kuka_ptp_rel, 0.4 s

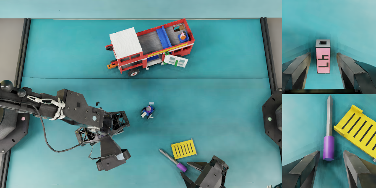R joints 48 24 36 -68 53 139, -147 -122 16, 47 59 -66, 79 -61 2, 30. L joints -5 15 31 -1 44 62, -33 122 17, -1 0 -100, -40 92 0, 33. Camera -149 8 809, 29 1 -96, 0 -100 -1

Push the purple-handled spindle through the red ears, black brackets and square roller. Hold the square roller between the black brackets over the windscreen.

R: PTP_REL {A1 0.06, A2 -0.01, A3 -0.21, A4 0.18, A5 0.09, A6 -0.14}
R: GRIP(30.4)
L: PTP_REL {A1 0.11, A2 0.05, A3 0.01, A4 -0.05, A5 0.04, A6 0.04}
L: GRIP(34.4)
